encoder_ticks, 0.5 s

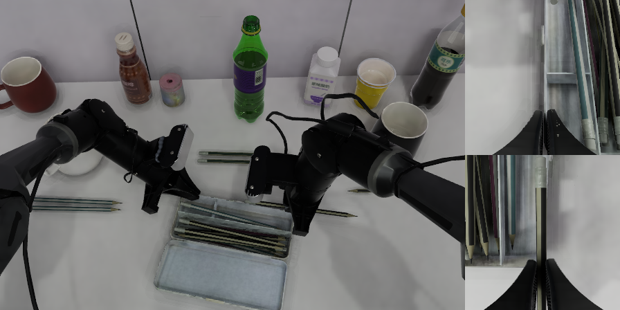R joints 30 108 -77 2 55 -52, 332 -90 60, 10 13 -99, 98 -16 8, 6. L joints -11 123 -86 -46 65 112, 372 81 28, -15 -65 -75, -98 21 2, 2. Camera 5 1 713, 55 1 -84, 0 -100 -1
2391,3276,1168,2066,2673,1462,6,1922,3443,1072,1529,2793,3319,2

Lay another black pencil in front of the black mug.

2239,3194,1310,2080,2558,1249,0,1922,3443,1072,1529,2793,3319,0
